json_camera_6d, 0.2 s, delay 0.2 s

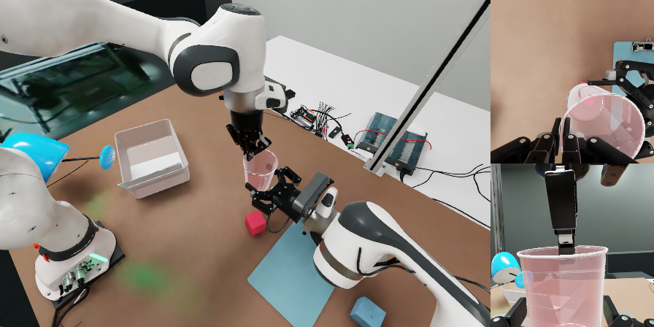R 31 31 641, -74 -56 38, 67 -56 49, 88. L 9 -21 616, 4 67 75, 74 48 -47, 8. Camera 772, 0 -63 -77
{"right": {"position": [0.031, 0.031, 0.641], "rotation": [0.067, -0.615, -0.786, 0.671, -0.555, 0.492], "gripper": 0.088}, "left": {"position": [0.009, -0.021, 0.616], "rotation": [0.672, -0.569, 0.475, 0.740, 0.482, -0.469], "gripper": 0.008}}

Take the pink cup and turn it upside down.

{"right": {"position": [0.031, 0.026, 0.641], "rotation": [0.036, -0.621, -0.783, 0.668, -0.567, 0.481], "gripper": 0.088}, "left": {"position": [0.009, -0.022, 0.615], "rotation": [0.673, -0.569, 0.473, 0.739, 0.483, -0.470], "gripper": 0.000}}
